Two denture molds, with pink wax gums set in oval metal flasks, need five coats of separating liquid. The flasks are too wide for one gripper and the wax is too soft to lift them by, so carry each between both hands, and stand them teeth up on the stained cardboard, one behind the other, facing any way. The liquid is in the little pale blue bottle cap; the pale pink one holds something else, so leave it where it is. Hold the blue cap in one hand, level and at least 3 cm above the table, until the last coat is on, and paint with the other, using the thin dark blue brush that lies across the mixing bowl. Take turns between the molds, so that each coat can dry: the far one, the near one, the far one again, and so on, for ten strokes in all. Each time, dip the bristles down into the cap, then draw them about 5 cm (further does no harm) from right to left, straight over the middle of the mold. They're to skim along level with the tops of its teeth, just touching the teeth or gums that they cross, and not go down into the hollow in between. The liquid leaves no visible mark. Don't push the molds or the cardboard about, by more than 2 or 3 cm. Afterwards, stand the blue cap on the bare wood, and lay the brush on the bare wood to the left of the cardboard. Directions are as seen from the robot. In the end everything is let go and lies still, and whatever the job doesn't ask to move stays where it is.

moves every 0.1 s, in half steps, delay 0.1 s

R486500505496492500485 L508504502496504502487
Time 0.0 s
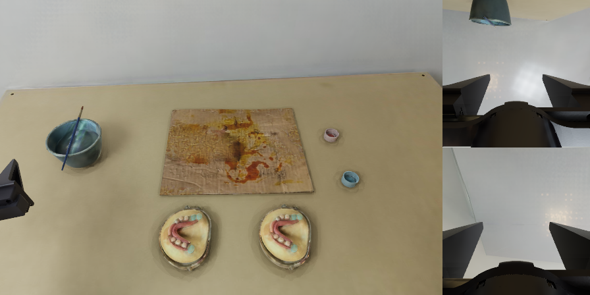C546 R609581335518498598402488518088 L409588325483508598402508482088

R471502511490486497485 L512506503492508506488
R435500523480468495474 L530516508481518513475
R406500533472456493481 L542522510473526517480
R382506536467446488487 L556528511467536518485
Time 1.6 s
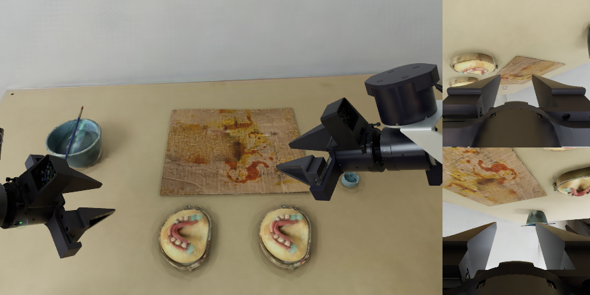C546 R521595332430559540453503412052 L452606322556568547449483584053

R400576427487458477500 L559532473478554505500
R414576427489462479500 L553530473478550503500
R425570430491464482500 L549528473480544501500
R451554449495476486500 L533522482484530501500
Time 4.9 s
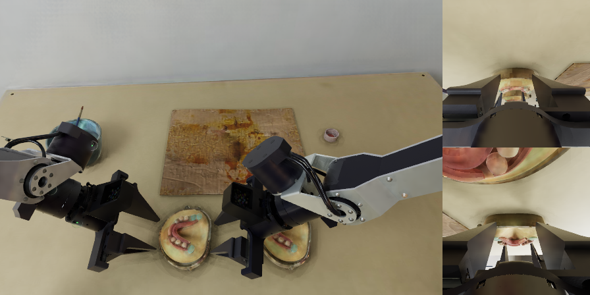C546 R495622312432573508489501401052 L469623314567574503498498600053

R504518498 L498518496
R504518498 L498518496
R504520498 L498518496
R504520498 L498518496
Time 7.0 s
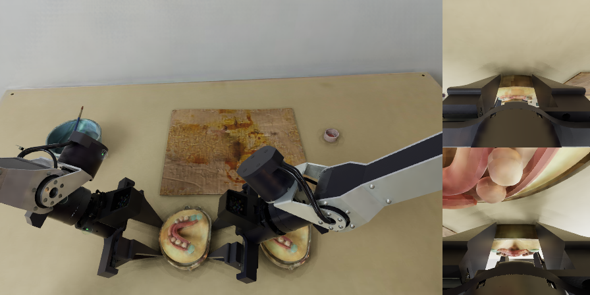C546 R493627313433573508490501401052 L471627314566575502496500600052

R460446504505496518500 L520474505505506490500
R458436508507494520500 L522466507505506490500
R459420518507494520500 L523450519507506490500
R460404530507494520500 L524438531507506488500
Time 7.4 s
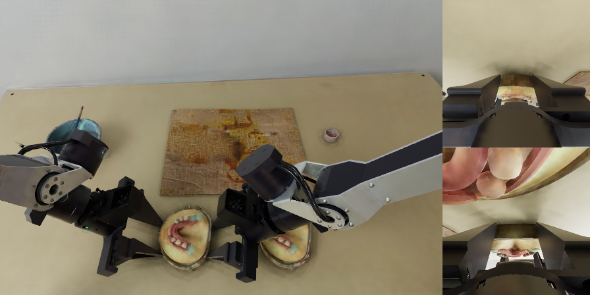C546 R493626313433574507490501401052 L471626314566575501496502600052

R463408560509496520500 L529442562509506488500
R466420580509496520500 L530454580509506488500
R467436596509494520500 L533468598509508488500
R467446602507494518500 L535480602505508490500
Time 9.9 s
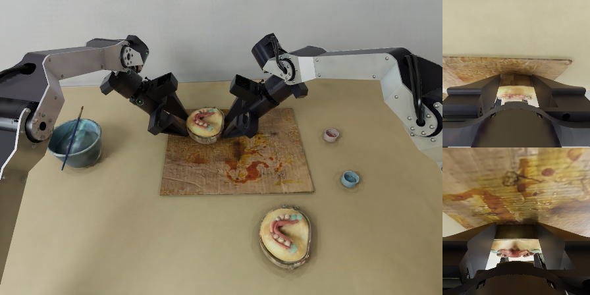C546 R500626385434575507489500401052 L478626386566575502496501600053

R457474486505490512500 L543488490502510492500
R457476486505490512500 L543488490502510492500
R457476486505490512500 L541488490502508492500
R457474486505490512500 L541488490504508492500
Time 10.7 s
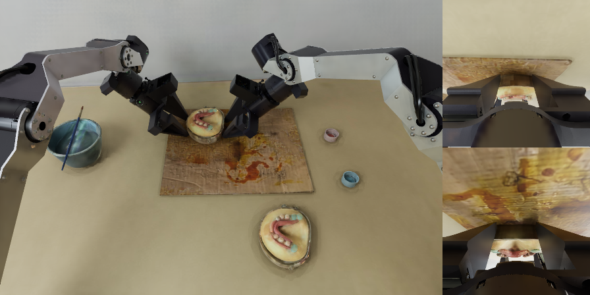C546 R500626385434575507489500401052 L478626386566575502496501600053

R461478488505490510500 L538490492502508492500
R465478488505492510500 L534490494502506494500
R474484493504494508500 L522492497502504494500
R486490497502496506500 L510496501502502496500
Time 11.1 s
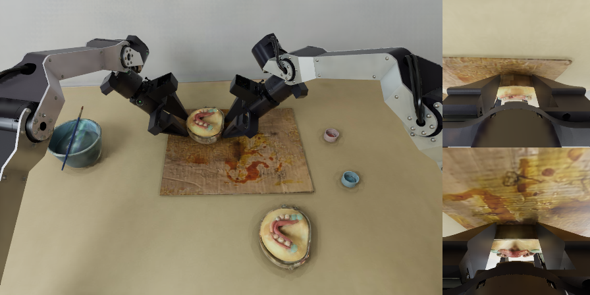C546 R500626385434575508489501401052 L478626386566575501497501600053

R498486500502498504500 L498490502502502498500
R512480501500500502500 L484484505502500500500
R524460491 L484458499
R533438482 L488438491
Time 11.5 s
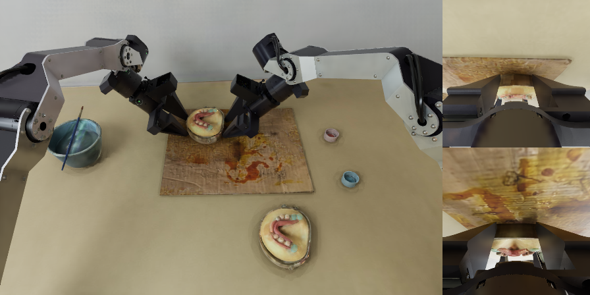C546 R501624384434574507490500400052 L477624385566575501497502600053

R540424460 L519414477504502500500
R541418438 L546404462504504502500
R544426414 L573404440504506502500
R547432402 L586412422504508502500
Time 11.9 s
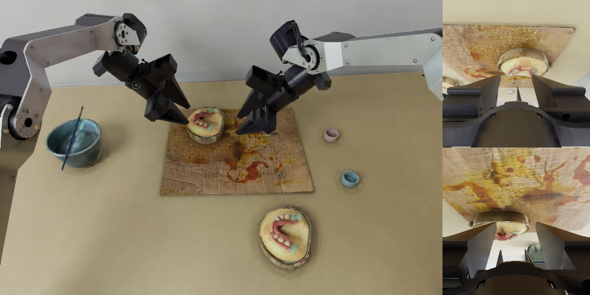C546 R508615375434575507489500401052 L481611380566575501498501600053

R550448392 L583426408504508502500
R552458391 L577436404504508500500
R552472387 L570458391502508500500
R554480387 L564476385502506500500
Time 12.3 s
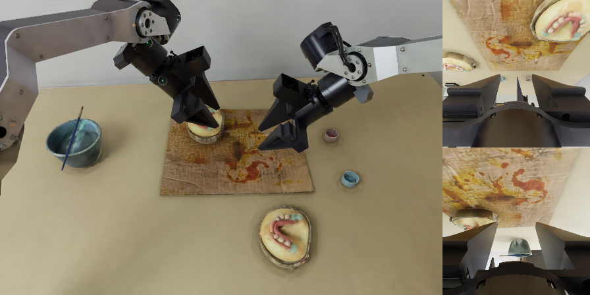C546 R518608356434574507490500401052 L498599363565576498503501600053

R556494389 L552504377502506500500
R556502391 L543520374502506498500
R556514391 L528542375500506498500
R556522393 L520556377500506498500
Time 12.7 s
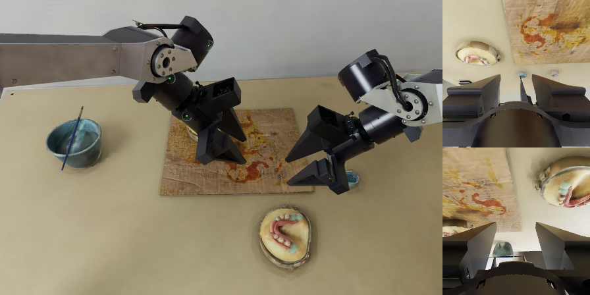C546 R529609335433574507490500401052 L509602340565576496507500600053

R551526404 L510564390
R546526414 L503562400500506500500
R531518442 L500546430
R520512461 L496530456
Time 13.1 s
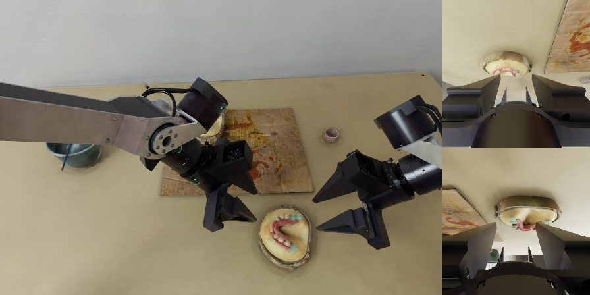C546 R539615318433574507490500400052 L512614320566575493510500599053

R507504482 L497512480
R502498494 L498502494
hold
hold
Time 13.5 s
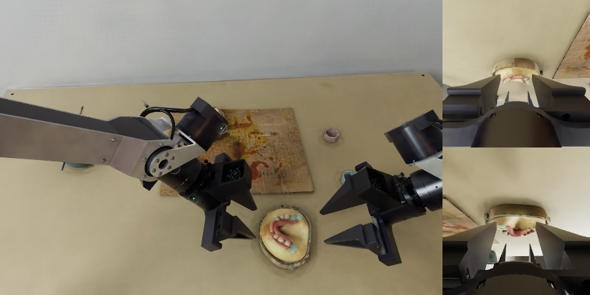C546 R541617314433574507490501401052 L512616316566575493511500599053

hold
hold
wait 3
R498506500 L502506500
R498514498 L502512500
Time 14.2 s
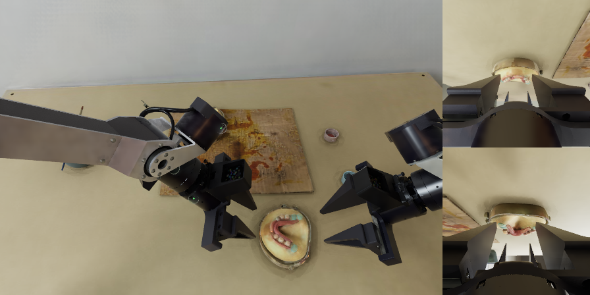C546 R540616315433573508489501401052 L512616316566575494510500599053

R496530498 L502528498498500498500
R496546494 L500544498
R498552494 L498552496
R498552492 L500550494
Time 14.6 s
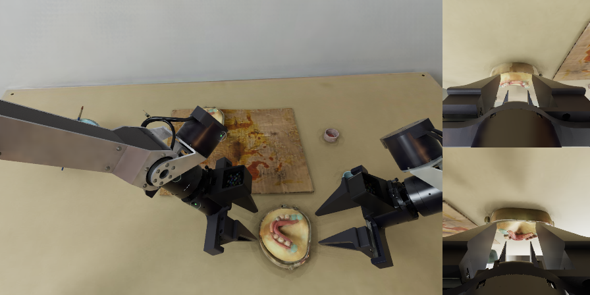C546 R539621315432572509489503401052 L512621317567574495510498599053

R496542494 L504538494
R496534494 L506530494
R490520495 L512518497500502500500
R486512497 L514510497
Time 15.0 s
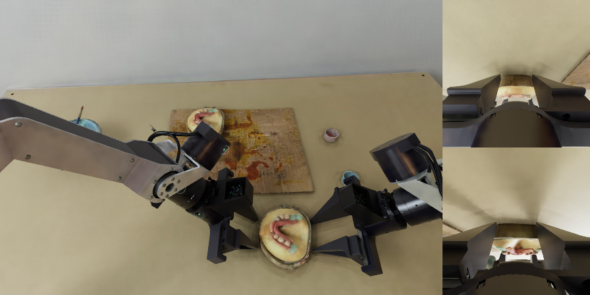C546 R538627315432573509489502401052 L513627316567574494510499599053

R486502499500498500500 L518500497500502498500
R486496501502496502500 L520494497500502496500
R482490501504496504500 L524486495502504492500
R480484501506494506500 L528478497505506490500
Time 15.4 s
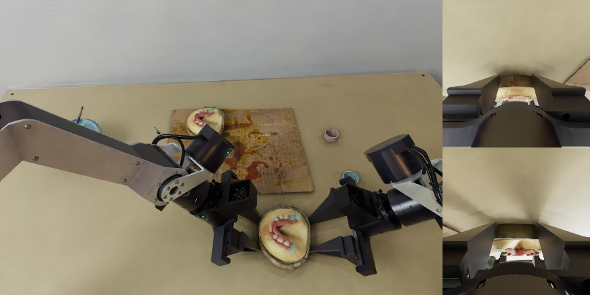C546 R536627315432573509489501401052 L515627316567574494510500600052

R476478503506492508500 L532470498507508488500
R474472505507492510500 L536464498507508486500
R470458508507492510500 L534450502507508486500
R467446512507492512500 L534436504507508484500
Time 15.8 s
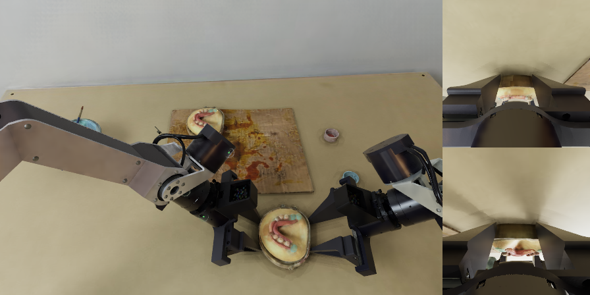C546 R536627315433574508489501401052 L515627315566574493510500599052

R457432526509492514500 L521424519509508482500
R446426537511492515500 L510418531509508482500
R427440556511492515500 L493430550509508482500
R414458568511492515500 L479446561509506484500
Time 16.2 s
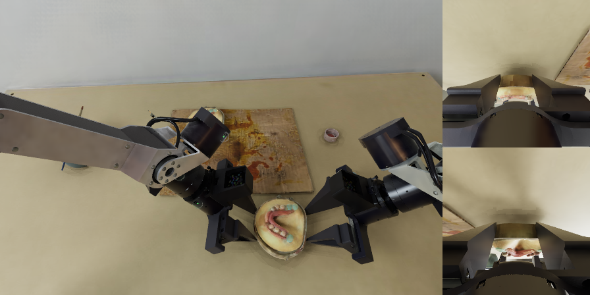C546 R533621318433574508489500401052 L511621319566575493511501599053

R402468577509492514500 L468460570507506486500
R398470579507492512500 L466468574505508486500
R396472583509492512500 L464472576505508486500
R394472581507490512500 L464476574505506486500
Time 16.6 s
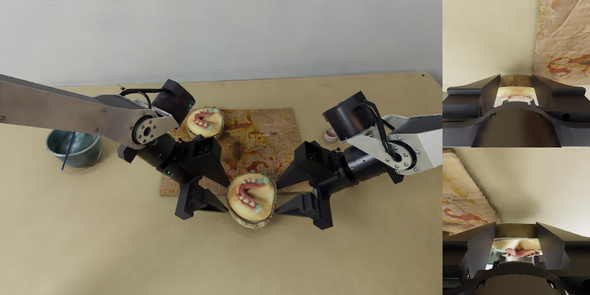C546 R521619332432573509489501401052 L499619332566575493511500599053

R394470577507490512500 L464478572503506488500
R392468577507492512500 L466480572503506488500
R398472567509492512500 L475486565503506488500
R405476559509490512500 L481494555503506488500
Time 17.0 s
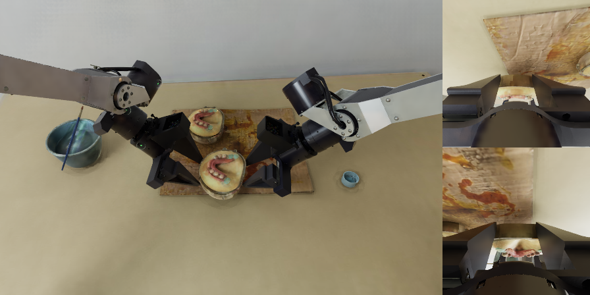C546 R508619346433573509489502401052 L486619347566575493511499599053

R422486538507490514500 L498504536501508488500
R437492523507490514500 L511512521501508488500
R452494508507492512500 L522512505501506490500
R458490500507492512500 L524508499501506490500
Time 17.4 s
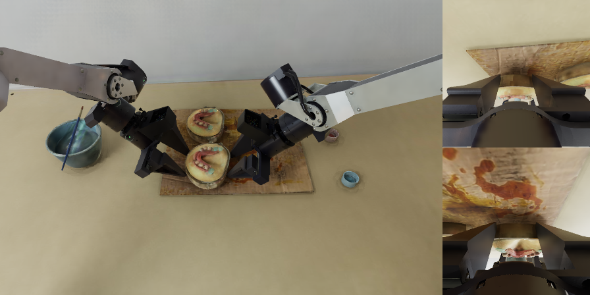C546 R502624353433574508489501401052 L480623354566575493510500599053

R460482498507492512500 L526498497503506490500
R462476496507492512500 L526494495503506490500
R462472496507492512500 L526488495503506490500
R462472496507492512500 L526486495503506490500
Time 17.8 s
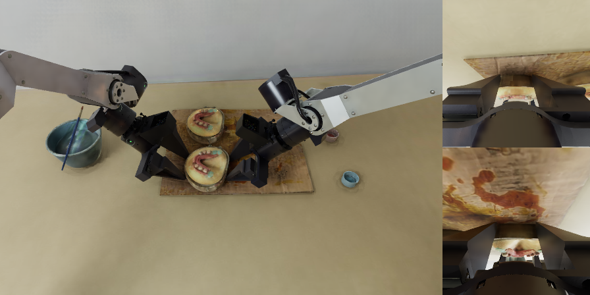C546 R501626353433574508489500401052 L480626354566575493510500599053

R462472496507492512500 L526486495503506490500
R462472496507492512500 L526486495503506490500
R462472496507492512500 L526486495503508490500
R462472496507492512500 L526486495503508490500
R462472498507492512500 L526486495501506490500
R462470496507492512500 L526486495501506490500
R466474496507492510500 L524486497503506490500
R468476498505492510500 L522488497502506492500
R478484499504494506500 L512490501500504494500
R486490497502496504500 L506492502500502496500
R498486498502498504500 L494486504
R510482499502498502500 L482480507500498498500
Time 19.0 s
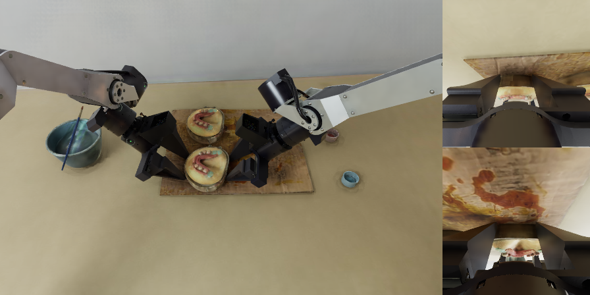C546 R501626353434574507489500401052 L480626354566575492511501599053

R530464500500500502500 L469460512502490502489
R544450502500502502500 L457446516504484506489
R566454511502508502500 L447436525507468510482
R575460512502510502500 L436434531509452514487
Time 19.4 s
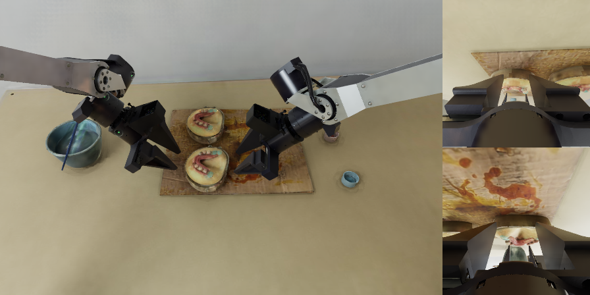C546 R507619354433573508488500401052 L474619356564577498502501600039

R590474509502514502500 L430438530513442515491
R596482507502516504500 L426444530515434515500
R600488501502516504500 L425452526516432509500
R598490499502516504500 L425456522518434503500
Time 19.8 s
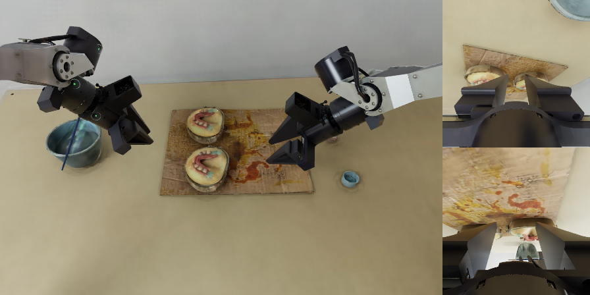C546 R525615356433572515478500402052 L460610363549582529459493591027

R597490491502516504500 L423464516520432499500
R597492485502518504500 L425470512522432495500
R595496477504518504500 L426478502523436489500
R594498471504518504500 L424484498525436487500
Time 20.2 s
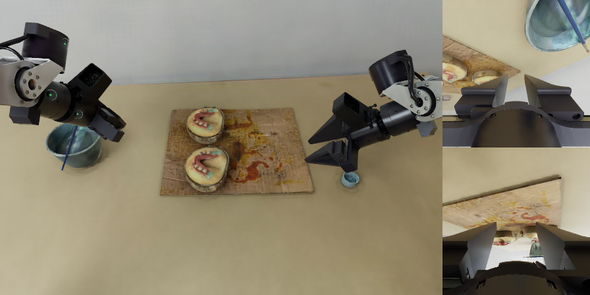C546 R544614355433571523466499406052 L445604367528576559420485558027

R590502463504520504500 L422492490527436483500
R588504458504522504500 L427494486529440479500
R576506456504520504500 L433500481527448479500
R566508455506518502500 L441502479525452481500
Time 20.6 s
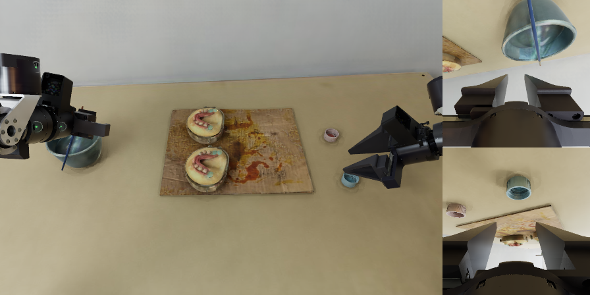C546 R562615348435568534453499412052 L430601367506560580401491514027

R546506466504512502500 L457504482517468487500
R529504475504508502500 L473504485511482491500
R513502489 L486502493506490494500
R504502494 L494502498
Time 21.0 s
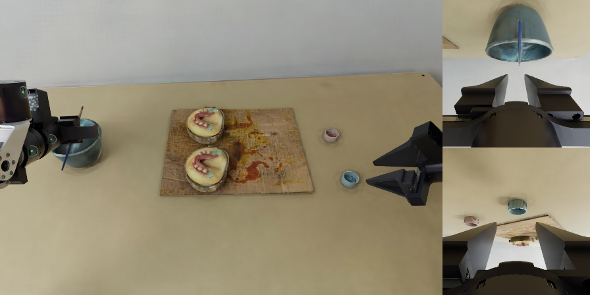C546 R570616343437566540446500416052 L422602364494551586400500492027

hold
hold
hold
R496506502 L498508504
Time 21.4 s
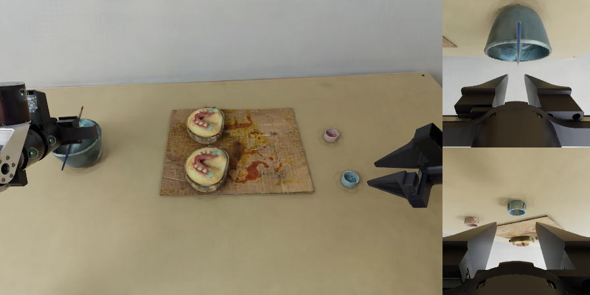C546 R570616342437566541446500416052 L422602364493550586400501492027

R492512504 L498514508
R482526509 L495528520
R473540511 L493540528
R472544509 L495544528
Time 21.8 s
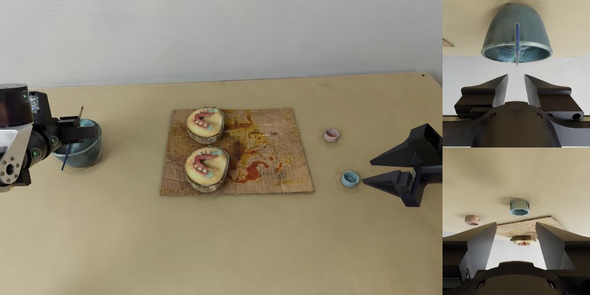C546 R568618345437565543445503416052 L421604367492549587400501491027

R476542507494500500500 L497542528
R480536505 L499532524
R484530503 L499528518
R490522501 L499518514
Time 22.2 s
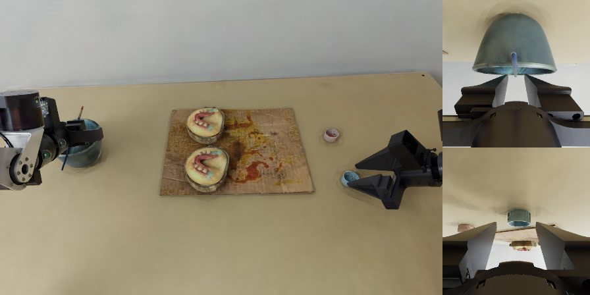C546 R564624347437565543445502416052 L420610371492550586400501490027

R492516500 L499512510
R496510500496500498466 L502506506498502502472
R496506498498500498466 L502502504498502502472
R498504498498500500480 L502500504500502502487
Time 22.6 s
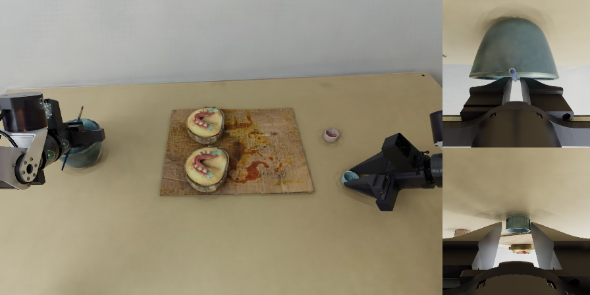C546 R563626347437566542446502416034 L420612372492550586400501490009

R498504498498500500488
R498504498498500500488
R498504498498500500488
R498504498
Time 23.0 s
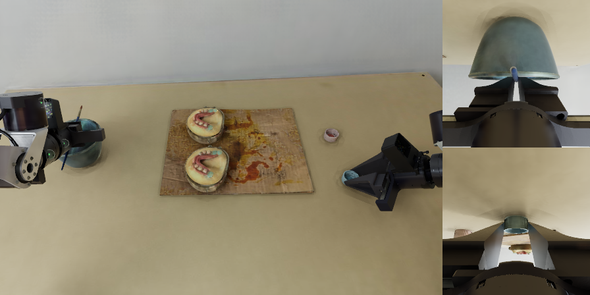C546 R563626347437566542446502416031 L420612373492550586400500491004

R498504498
hold
hold
hold
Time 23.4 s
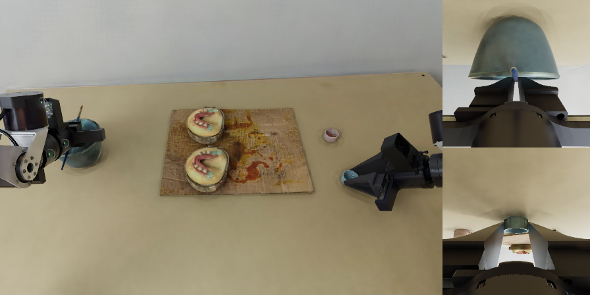C546 R563626348437565542446502416031 L420612373492550586400500491004

R500496498 L500496500
R500490498 L500490500
R496476504 L508476508498504504496
R489462515502498500490 L517464517494510508496
R472454535504494500490 L540456542489522517496
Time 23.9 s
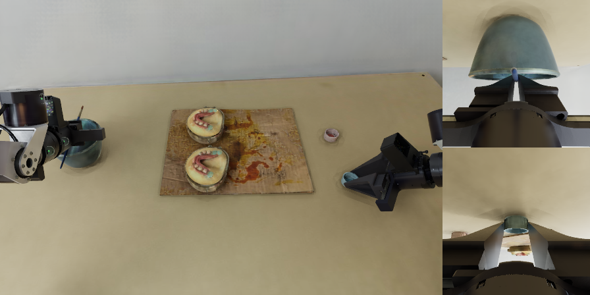C546 R562625346437568539446498416031 L420611373493553584400498493004

R459450552508492500490 L561454559483534523496
R445458561508488500490 L583460568478544529496
R437470563504488500490 L592470571474550533496
R429478560502488500490 L603478561472554533496
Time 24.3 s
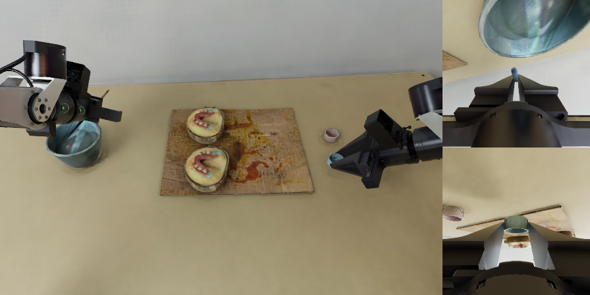C546 R553618354435567536451500413031 L433605383502565576404479521004

R425482556502488500490 L601482551472554531496
R421486550502488500490 L602488533472556531496
R418486546504488502490 L603492521474556529496
R416488540504488502490 L602496505475558527496
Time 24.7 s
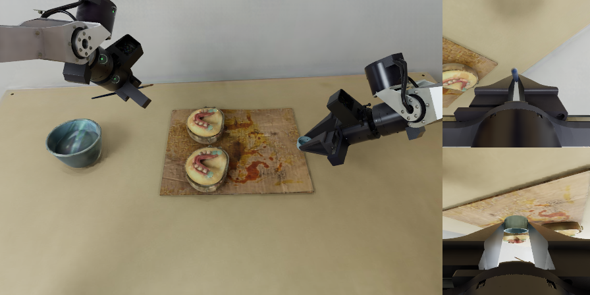C546 R538616363433567531459500409031 L453602390512580558428467561004

R414490538502488500490 L600500493477560527496
R414492532502490500490 L591504481477558525496
R417492526504490502490 L588508470479556521496
R433496519502492502490 L565514473483544515496
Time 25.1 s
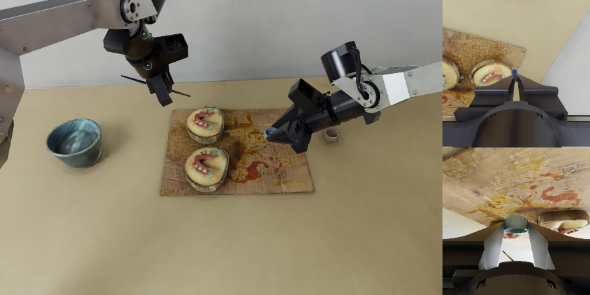C546 R522615369430567526466500406031 L471601387516592537468470590004

R449498515502494502490 L549518477487534511496
R473498513 L527522487492518508496
R488496509 L510524497496506502496
R496492508 L502518498
